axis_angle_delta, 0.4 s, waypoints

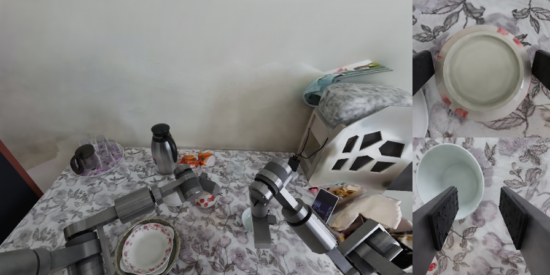R 422 -187 112, 23 -19 -95, -97 3 -24, 38. L 631 5 62, 45 -22 -86, -44 -90 0, 93. Base. Camera 56 1 798, 79 0 -61, 0 -100 0

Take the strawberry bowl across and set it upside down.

right position: -0.5 -1.1 -0.5; rotation: -0.94 -0.07 0.33 6.6; gripper: 3.8
left position: 0.2 0.2 0.0; rotation: 0.39 0.54 0.75 0.4; gripper: 7.8
base: 0.0 0.0 0.0
